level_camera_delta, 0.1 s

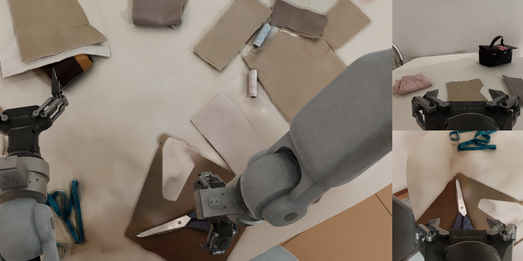R 2 1049 78, -37 93 -6, -14 0 99, 94. L -303 969 327, -13 26 96, 99 -2 14, 102. Camera 1114, 0 97 22, 100 0 0

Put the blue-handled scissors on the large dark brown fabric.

R499469499501499500508
